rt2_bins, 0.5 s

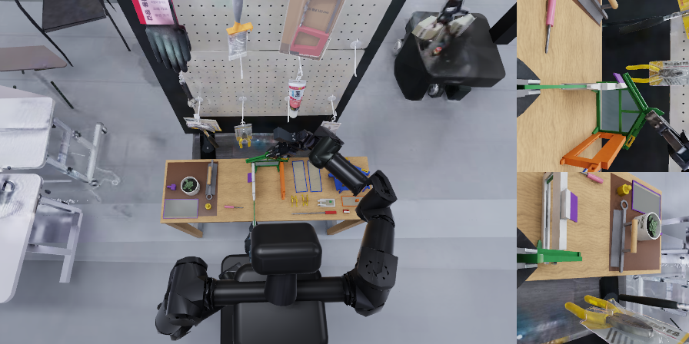R 525 -16 220, -1 70 -71, 100 1 -1, 8. L 231 62 114, 97 0 -25, 0 -100 1, 4. Camera 63 48 1354, 32 -1 -95, -3 -100 0

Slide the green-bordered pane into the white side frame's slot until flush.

0 128 128 128 128 128 128 255 145 128 128 128 128 128 255
